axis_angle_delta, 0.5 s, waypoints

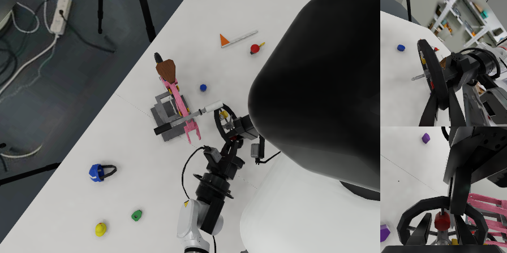R 123 -56 115, 45 68 -57, 59 25 77, 40. L 113 -25 133, 22 -97 -9, -66 -22 72, 16. Camera 187 109 928, 9 -13 -99, -82 -57 0

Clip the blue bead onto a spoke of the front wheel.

right position: 0.2 -6.6 1.8; rotation: 0.12 0.53 -0.84 12.3
left position: 0.0 0.0 0.0; rotation: 0.99 0.17 0.00 0.1; gripper: 0.0
